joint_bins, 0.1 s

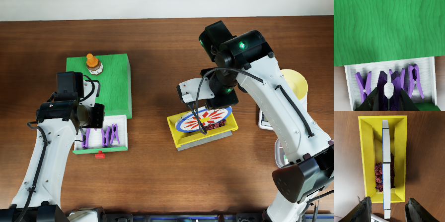R joints 26 108 112 -90 -9 -78, 312 -66 221, -2 17 -99, 97 25 3, 30. L joints 3 80 59 -49 1 8, 308 267 132, 33 0 -95, -5 -100 -2, 19. Camera 28 40 906, 35 1 -94, -1 -100 -1

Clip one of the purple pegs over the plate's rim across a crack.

128 128 128 128 128 128 79 126 146 145 127 130 132 35
